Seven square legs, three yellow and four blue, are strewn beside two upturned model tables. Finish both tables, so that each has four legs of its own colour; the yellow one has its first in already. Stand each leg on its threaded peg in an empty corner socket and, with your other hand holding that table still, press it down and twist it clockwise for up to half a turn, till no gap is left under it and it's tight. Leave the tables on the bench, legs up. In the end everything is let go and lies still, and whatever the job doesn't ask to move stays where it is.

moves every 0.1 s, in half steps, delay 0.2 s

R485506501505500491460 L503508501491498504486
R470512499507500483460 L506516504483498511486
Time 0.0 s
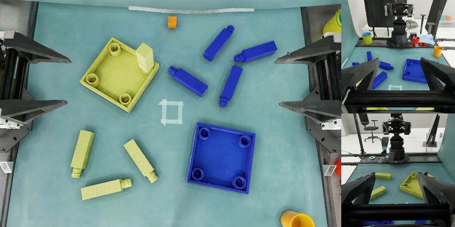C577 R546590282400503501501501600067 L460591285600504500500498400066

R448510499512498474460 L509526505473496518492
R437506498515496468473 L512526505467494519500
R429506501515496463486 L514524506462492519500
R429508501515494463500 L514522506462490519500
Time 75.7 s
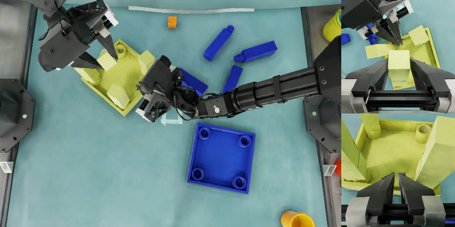C577 R481658304430555545555500584004 L471622311545586477423524441030

R510518502 L518520560469468495490
R511518504 L518516556472470494490
R511518504 L517508543479478495490
R511518504 L515504535482484495490
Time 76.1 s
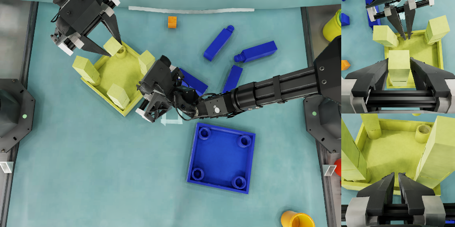C577 R481658304430555545555500584004 L471627320550581471435513425030

R510520502 L515502530486486494490
R510518502 L514502529486486494490
R511518504 L514498529490488494490
R510518502 L512496519494492496490
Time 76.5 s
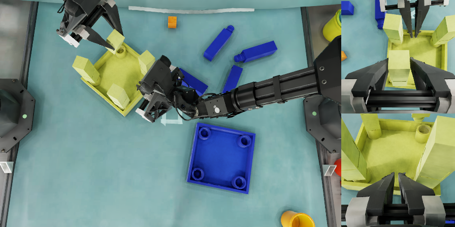C577 R481658304430555545555500584004 L471631325554578468444505417030

R511518504 L513492518496494496490
R511518504 L512494516493494495490
R511518504 L512494521493492495490
R510518502 L511494523493490495490
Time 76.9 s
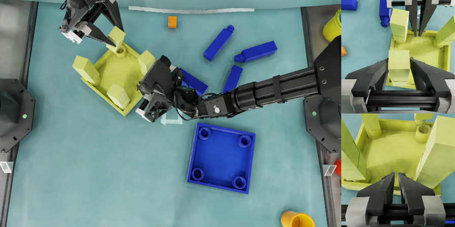C577 R481658304430555545555500584004 L472632327555577467446502416030

R511518504 L511492517496494496490
R511520504 L512488512497496495490
R510518502 L512488507
R511518504 L512488505
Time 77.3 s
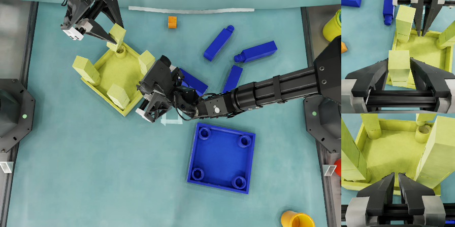C577 R481658304430555545555500584004 L471633329556575466450499414030

R510518502 L512488505
R511518504 L511488508
R510518502 L507492505
R510518502 L504494503
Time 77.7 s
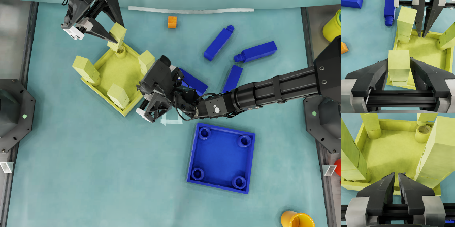C577 R481658304430555545555500584004 L472632330557575467450500413030

R511518504
R511518504
R511518504
R510516502
R511518504
R510518502
R510518502 L504508498
R510520502 L507514496
R510518502 L507516496
R510520502 L504518496
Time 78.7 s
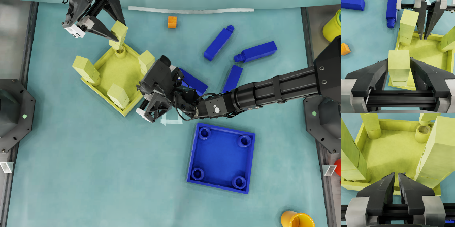C577 R481658304430555545555500584004 L473632330559574467451500413030

R511518504 L504520489
R510518502 L503518487
R511518504 L505516487
R510518502 L505518482
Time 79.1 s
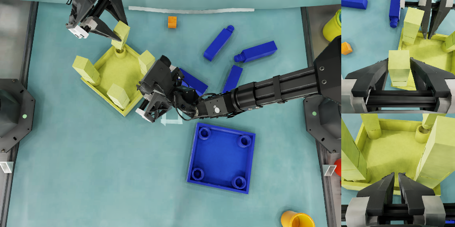C577 R481658304430555545555500584004 L474634331559574468452501413030

R511518504 L501516484
R510518502 L498514487
R510520502 L496512491
R511518504 L496512491
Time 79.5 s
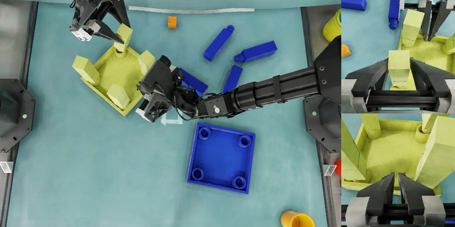C577 R481658304430555545555500584004 L475635330559574467451501413030

R511516504 L496512491
R510518502 L496510491
R510518502 L496508496
R511518504 L497506495
R510516502 L496502497
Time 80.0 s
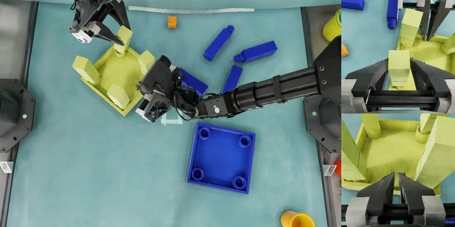C577 R481658304430555545555500584004 L475636329559574467450500413030

R511518504
R511518504
R511518504
R511518504
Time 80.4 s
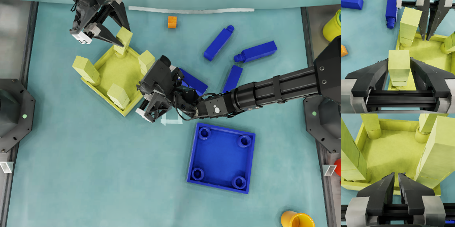C577 R481658304430555545555500584004 L475636329559574467450501414030

R511518504 L491498504496500488490
R511518504 L481498507489500478490
R510518502 L478496513484498472490
R510518502 L477496516480496472490
R510518502 L484498512484494481490
R511518504 L487500509488496484490
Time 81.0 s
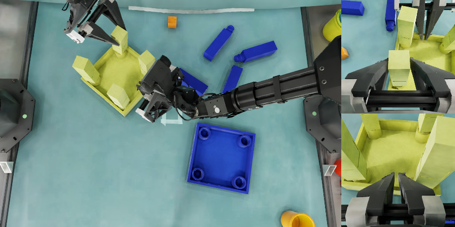C577 R481658304430555545555500584004 L471636331569561461449503414030

R510520502 L486502507488498484490
R511518504 L484502508488498484490
R510518502 L488502508489498487490
R510518502 L493508504493498495490
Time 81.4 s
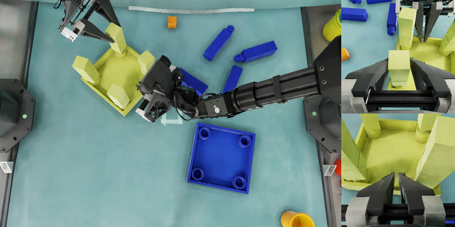C577 R481658304430555545555500584004 L469636332574553459450503414030

R510518502 L497512504
R511518504 L498510501
R511518504 L497510499
R510518502 L499508498500500504533
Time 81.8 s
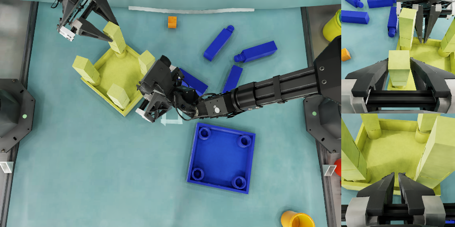C577 R481658304430555545555500584004 L468636332576550458451502413030

R511518504 L499508498503500510533
R511518504 L499506498511500522523
R511518504 L501500497518500531505
R510518502 L504492500524500535500
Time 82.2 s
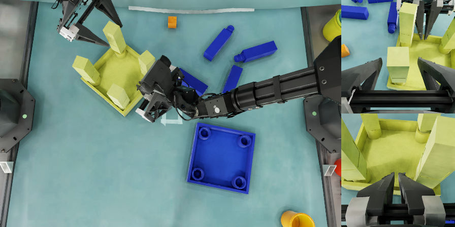C577 R481658304430555545555500584004 L467639332570559460451499413061

R510518502 L508488503527502536500
R510518502 L507488505527502536500
R510518502 L508486507527502536500
R510518502 L506486508528502535500
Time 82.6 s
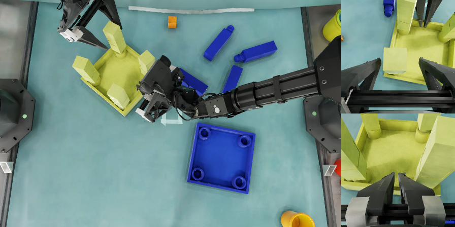C577 R481658304430555545555500584004 L467639332555577467452498413061

R511518504 L506486508528502535500
R511518504 L507484510528502535500
R511520504 L509484509528502535500
R511518504 L509482509528504535500
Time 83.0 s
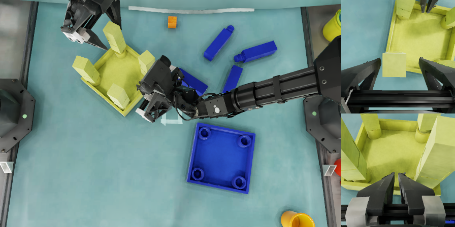C577 R481658304430555545555500584004 L466639332531593481452498412061

R511518504 L508484507527504536500
R510518502 L508490507526502539500
R511518504 L508492507526502539500
R511518504 L510492506514464524500
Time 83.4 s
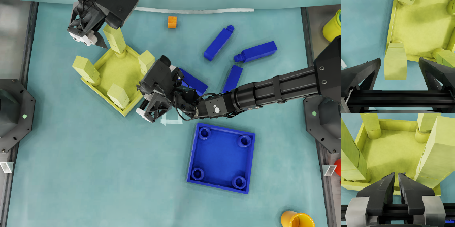C577 R481658304430555545555500584004 L466638333511599493452499412061

R510518502 L510492506507426510500
R511518504 L508492507504402500500
R511518504 L510492506504398498500
R510520502 L510492506504398498500
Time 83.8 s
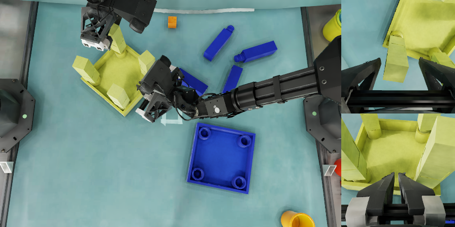C577 R481658304430555545555500584004 L465638332499600499497499400061

R511518504 L510492506504398498500
R511518504 L510494506504398498500
R511518504 L510492506504400498500
R511518504 L510492506503412496500
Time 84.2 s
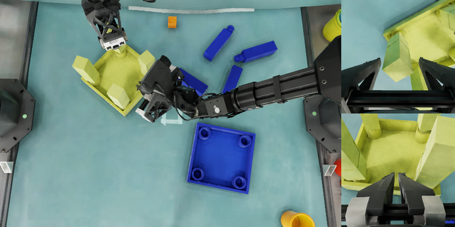C577 R481658304430555545555500584005 L465638332499600499560500420061

R511518504 L511492508503424496500
R510520502 L511492508503454496500
R510518502 L511492508504482498500
R510518502 L509492509503496496500
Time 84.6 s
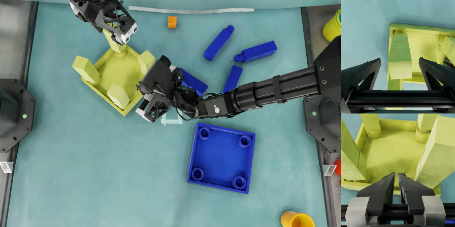C577 R481658304430555545555500584005 L465638331499600499586501450061

R511518504 L509492509
R511518504 L509494509
R511518504 L508494507
R510518502 L508494507
R510518502 L504496504
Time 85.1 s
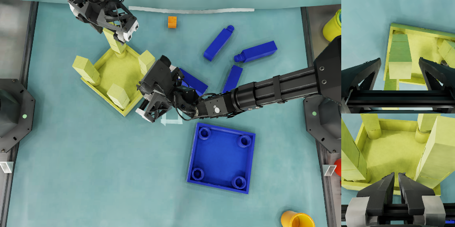C577 R481658304430555545555500584005 L465638332499600499587500450061

R510518502
R511518504
R511518504
R511518504
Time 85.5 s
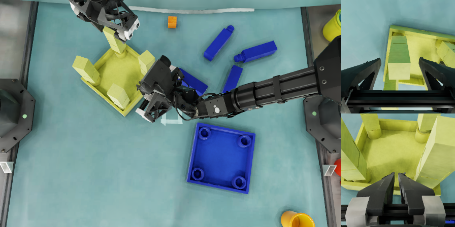C577 R481658304430555545555500584005 L466637332500600500587500451061

R510520502
R510518502
R510518502
R510518502
R511518504
R511518504
R510516502
R510518502
R510516502
R510518502 L500500500501500502492
R511518504 L500500500500500500492
R513520503 L500500500500500500484
R510520502 L502500499500500500484
R511518504 L499502498500500500484
R510518502 L499502498500500500484
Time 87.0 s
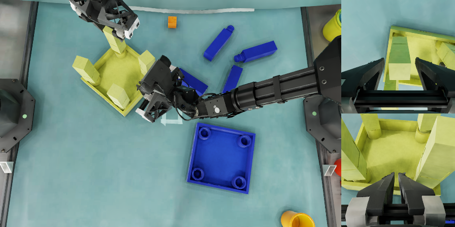C577 R481658304430555545555500584005 L466637333500600500587500451042

R511518504 L502500499500500500484
R511518504 L499502498500500500484
R510518502 L499502498500500500484
R511518504 L499500498500500500492
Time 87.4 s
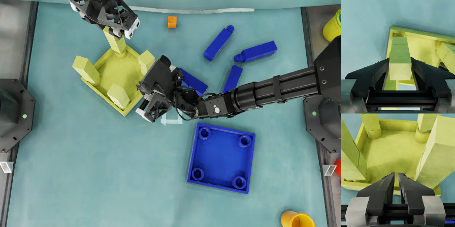C577 R481658304430555545555500584005 L466637333500600501587500451030

R510518502 L499502498500500500492
R511518504 L496510497499500503492
R510516502 L495516498
R510518502 L492520497497500504490
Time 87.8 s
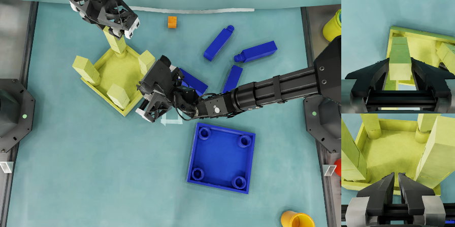C577 R481658304430555545555500584005 L466637333500600501587500451030

R510520502 L491524495496500506490
R510518502 L490526494496500506490
R510518502 L490524494496500506490
R511518504 L490520494496500506490
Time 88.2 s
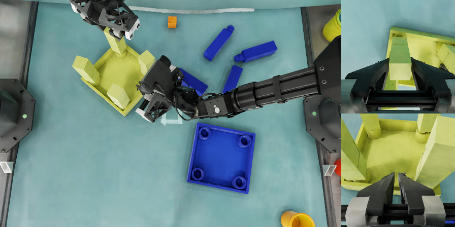C577 R481658304430555545555500584005 L466638333500600500587500451030

R510518502 L490520494496500506490
R510518502 L490520494496520506490
R511518504 L490522494496538506490
R511518504 L490522494496550504490
R510518502 L490522494496552504490
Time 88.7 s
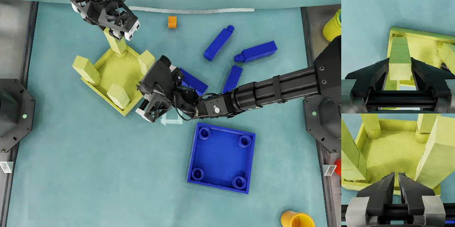C577 R481658304430555545555500584005 L466638333500600500580500440030

R510518502 L490522494496550504490
R510518502 L492522493496550504490
R511518504 L492522493496550504490
R511518504 L490520494496550506490
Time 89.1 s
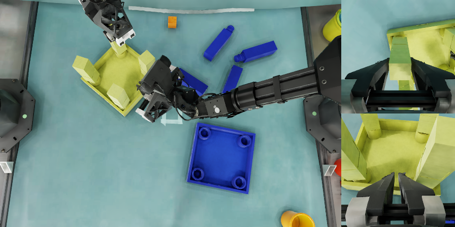C577 R481658304430555545555500584005 L466639333500600500556500417030

R510518502 L490522494496552506490
R510518502 L492520493496552504490
R511518504 L492520493496552504490
R510518502 L492518493496550504490
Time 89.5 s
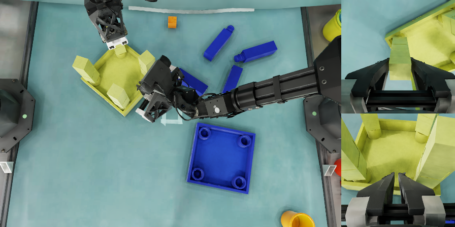C577 R481658304430555545555500584005 L466640333500600500531500405030

R510518502 L491518491496550504490
R510518502 L492518493497552504490
R511518504 L491520491496552504490
R510518502 L491518491496552504490
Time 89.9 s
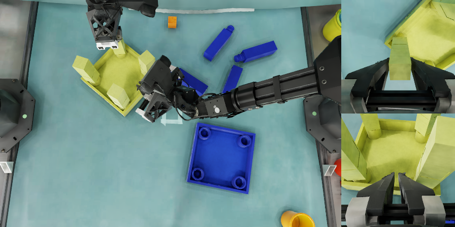C577 R481658304430555545555500584005 L467640334500600500495500400031

R510518502 L491518491496552506490
R511518504 L491520491496552506490
R510518502 L493520490496554504490
R511518504 L491522491496554504490
